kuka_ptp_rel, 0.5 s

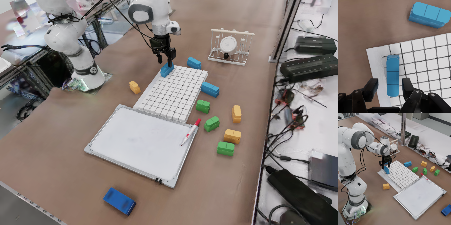R joints 11 1 12 -143 0 142 -56, 425 181 97, -3 -1 -100, 98 -17 -2, 47. Camera 879 -602 722, -34 56 -76, 91 41 -11

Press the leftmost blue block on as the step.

PTP_REL {A1 0.10, A2 2.38, A3 -0.17, A4 -0.30, A5 -1.33, A6 2.70, A7 1.21}
GRIP(47.3)
